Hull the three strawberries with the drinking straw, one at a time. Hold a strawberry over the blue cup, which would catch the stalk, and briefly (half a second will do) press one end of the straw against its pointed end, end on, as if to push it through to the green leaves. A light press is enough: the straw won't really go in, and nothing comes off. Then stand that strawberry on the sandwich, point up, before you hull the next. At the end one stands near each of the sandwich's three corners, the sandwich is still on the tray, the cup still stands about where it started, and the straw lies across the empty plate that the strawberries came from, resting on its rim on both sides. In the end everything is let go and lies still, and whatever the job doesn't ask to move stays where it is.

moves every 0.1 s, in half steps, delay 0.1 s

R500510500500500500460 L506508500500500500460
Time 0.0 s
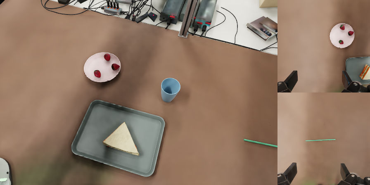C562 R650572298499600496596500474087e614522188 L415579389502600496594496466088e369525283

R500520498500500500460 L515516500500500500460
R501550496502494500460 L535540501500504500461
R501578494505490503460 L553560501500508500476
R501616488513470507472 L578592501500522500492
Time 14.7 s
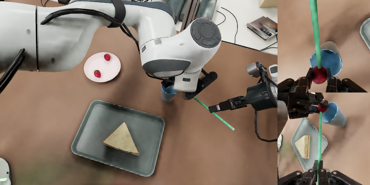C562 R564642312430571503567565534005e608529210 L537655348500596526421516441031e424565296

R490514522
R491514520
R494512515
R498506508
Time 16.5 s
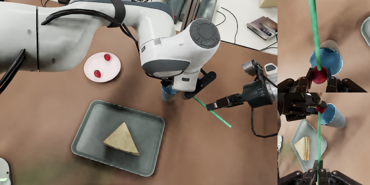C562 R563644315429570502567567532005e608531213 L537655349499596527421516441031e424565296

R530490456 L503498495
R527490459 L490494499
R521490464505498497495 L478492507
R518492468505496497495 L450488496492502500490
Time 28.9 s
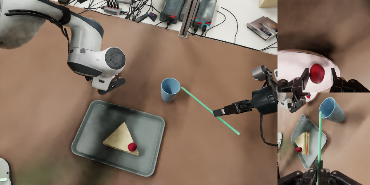C562 R567642309430571501568566533004e609528207 L450686376461584539420490441048e399548308

L507502504
L506500501
L506498501
L504496499
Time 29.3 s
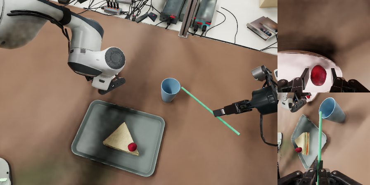C562 R567642309430571501568566533004e609528207 L450687377462584539420490441048e399549309

L502496499
L502498499
hold
hold
hold
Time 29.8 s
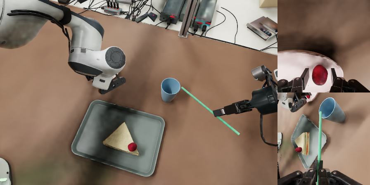C562 R567642309430571501568566533004e609528207 L451687377462584539419491441048e399549309

hold
hold
hold
L498498500500500502460
L498498500500500502460
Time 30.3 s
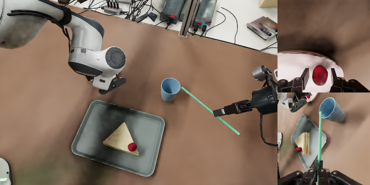C562 R567642309430571501568566533004e609528207 L451687377462584539419491442047e399549309

L498498500500500502460
L499500498500500502468
L499500498498500501473
L500500498498500500473
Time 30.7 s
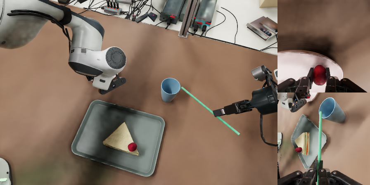C562 R567642309430571501568566533004e609528207 L450686377462584539420490441027e399549309

L500500500498500500473
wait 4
L500490498
L501478496
L517450490
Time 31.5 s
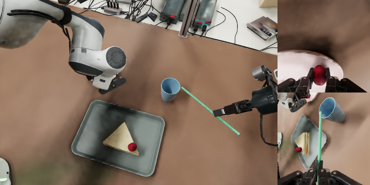C562 R567642309430571501568566533004e609528207 L451686377462584538419490442027e399549309

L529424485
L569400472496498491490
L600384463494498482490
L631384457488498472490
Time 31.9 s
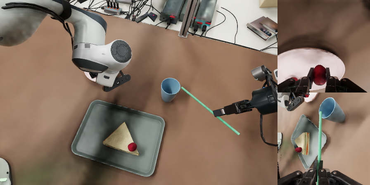C562 R567642309430571501568566533004e609528207 L458679375464586536420490441027e399547307

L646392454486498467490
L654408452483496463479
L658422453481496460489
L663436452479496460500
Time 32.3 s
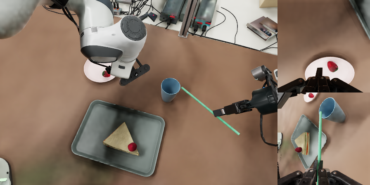C562 R567642309430571501568566533004e609528207 L485661366482595527420501440000e399545304

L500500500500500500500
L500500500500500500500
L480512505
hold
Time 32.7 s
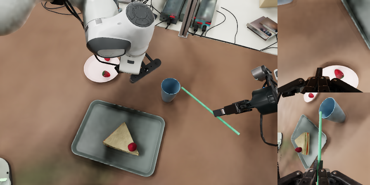C562 R567642309430571501568566533004e609528207 L490659364486596523420503440000e400545303

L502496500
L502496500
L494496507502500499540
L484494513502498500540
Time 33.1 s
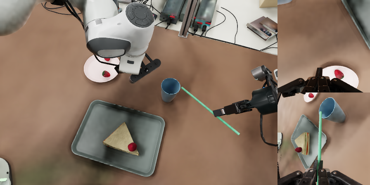C562 R567642309430571501568566533004e609528207 L491659364486596523420503440000e400545303

L466502522506484510540
L450512535510470519535
L438524540515448531522
L443536545519432540509
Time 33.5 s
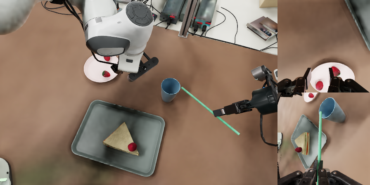C562 R567642309430571501568566533004e609528207 L484659367477595522428499431047e402548304

L453552546523422547500
L463564548525418550500
L471570548523424547500
L473572549522428543500
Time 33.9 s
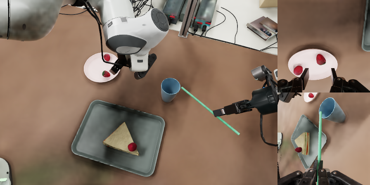C562 R567642309430571501568566533004e609528207 L474665371447583515461492408048e413561307

L477570544518442534500
L479564536515454524500
L486550523509470513500
L490532514507480506500
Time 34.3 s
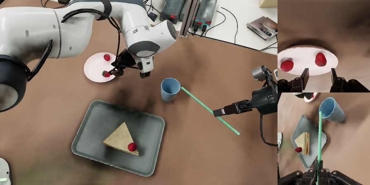C562 R567642309430571501568566533004e609528207 L469676376432573506484493401048e423582310

L497512505505488503500
L500494502506490501500
L500490498506492501500
L500490498506494501500
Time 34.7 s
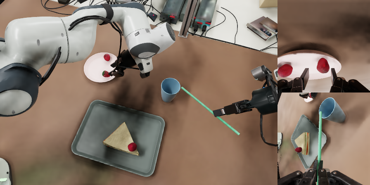C562 R567642309430571501568566533004e609528207 L469678378432573505487494401048e424588311

L499494498505494503500
L497494495505494503500
L499496498503496503500
hold
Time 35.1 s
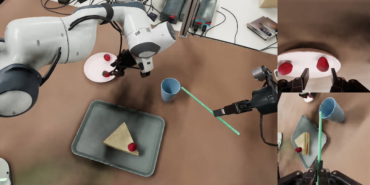C562 R567642309430571501568566533004e609528207 L469677377431572505488495401048e424588311

hold
hold
L500504502
hold
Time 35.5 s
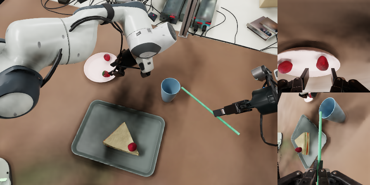C562 R567642309430571501568566533004e609528207 L468677377431572505489496401048e425588311

hold
hold
hold
hold
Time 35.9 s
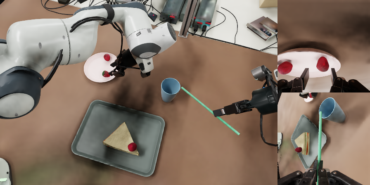C562 R567642309430571501568566533004e609528207 L469678377431572505489496401048e425589311

L490508498497496503500
L482518498494492507500
L475530500494490509500
L472540503494490509500
L474540504495494505500
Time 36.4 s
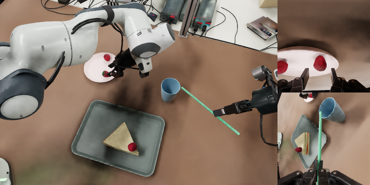C562 R567642309430571501568566533004e609528207 L465680376427569499495494400048e425593311

L476536504
L481522503
L484512506
L486508505
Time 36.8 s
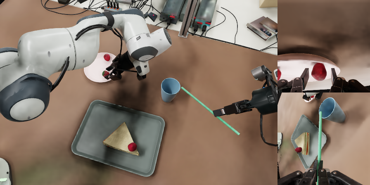C562 R567642309430571501568566533004e609528207 L462685376426567497496492400048e425598312

L487508503
L487504501
L490500499
L492496500
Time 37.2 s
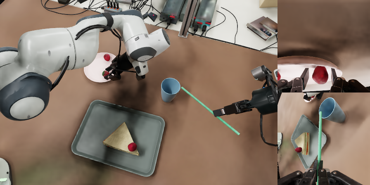C562 R567642309430571501568566533004e609528207 L461686377426567497496492400048e425598313

L494494499
L494494500
L491494496
L486500490
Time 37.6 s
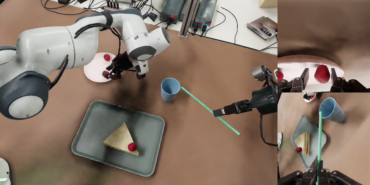C562 R567642309430571501568566533004e609528207 L462685378428569498496493400048e424596313

L485508486
L487516484497502505500
L491518485
L498514491
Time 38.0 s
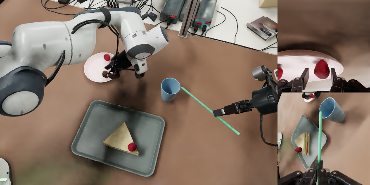C562 R567642309430571501568566533004e609528207 L460685377427568498496492400048e424593313

L502506499
L505500503
L505498505
L505498505
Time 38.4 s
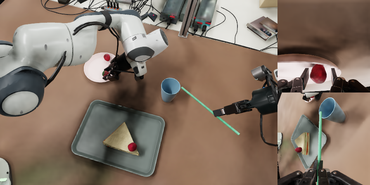C562 R567642309430571501568566533004e609528207 L460686376426568497496491400048e424593313

L505498505500500500460
L505498505500500500460
L503498505500500500460
L501502502500500502468
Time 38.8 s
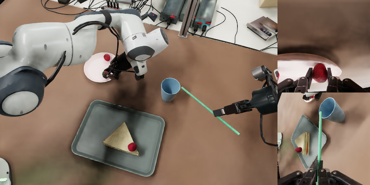C562 R567642309430571501568566533004e609528207 L461685377427568498496492400031e424593313

L498504500500500502471
L498504500500500502471
L498504500500502502471
hold
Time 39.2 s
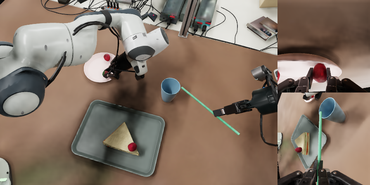C562 R567642309430571501568566533004e609528207 L461685377427568497496492400030e424593313

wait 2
L499498504
L499488504
L501480504
L514454501
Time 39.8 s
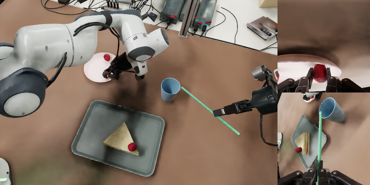C562 R567642309430571501568566533004e609528207 L461685376427568497496492400030e424594313

L526432496500502498490
L561412487499514487490
L590400477498526477490
L618396464497540464490
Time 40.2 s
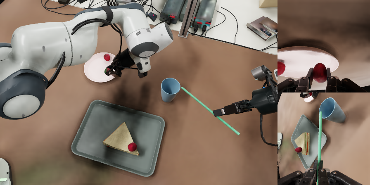C562 R567642309430571501568566533004e609528207 L468676375430571500491491401030e425590311

L634396458495552453490
L639404448495562447490
L633412441493568445490
L626426435494570443490
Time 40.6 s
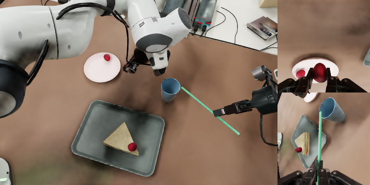C562 R567642309430571501568566533004e609528207 L495662370455588515461496408030e423575306

L620436431494570443490
L615450430495564447490
L615460428496560451490
L605476427495546462490
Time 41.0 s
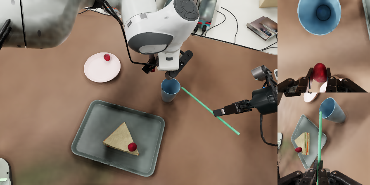C562 R567642309430571501568566533004e609528207 L519653361490597522432510427030e417562303

L600488430497536472490
L580502438498520483490
L569514445499510489490
L553520460500504494490
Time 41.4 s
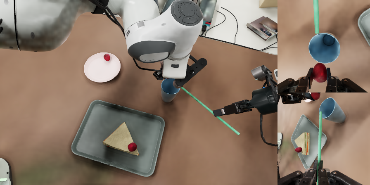C562 R567642309430571501568566533004e609528207 L532652351504598521423516438030e417560302

L542522473
L527516490
L515508500
L509502504
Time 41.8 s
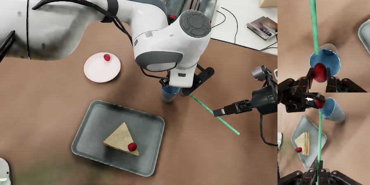C562 R567642309430571501568566533004e609528207 L537655348505598520422516440030e420563301

L505498503
L504498501
hold
hold
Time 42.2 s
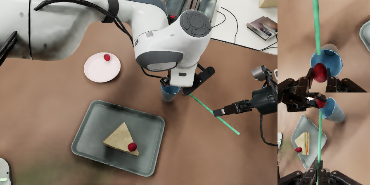C562 R567642309430571501568566533004e609528207 L537655348505598521422517439030e420564301

hold
hold
hold
hold
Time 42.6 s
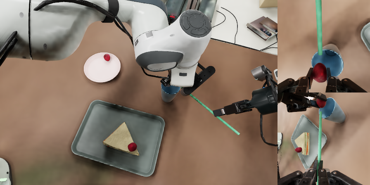C562 R567642309430571501568566533004e609528207 L538654348506598521423518438030e420564301

hold
hold
hold
hold
hold
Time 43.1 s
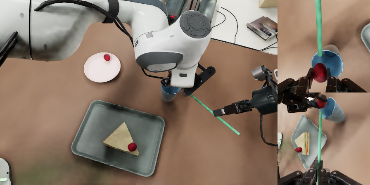C562 R567642309430571501568566533004e609528208 L538655348506598521423518438030e420564301

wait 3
R496504507
R492506515
R486510523
R482514531
R482516531
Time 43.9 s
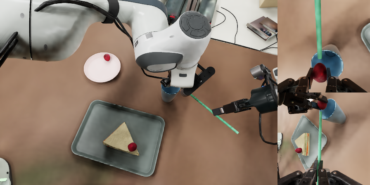C562 R566642310430571502567566534004e609529209 L538655348506598521423518438030e420564301

R482516531
R485512525
R487508519
R490506514
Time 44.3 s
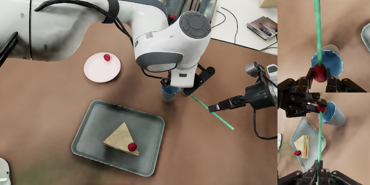C562 R564644314430571501567566535004e609530212 L537655348506598521423518438030e420564301

R492504508
R494502507
R495502505
R495504505
R495504505
R495504505
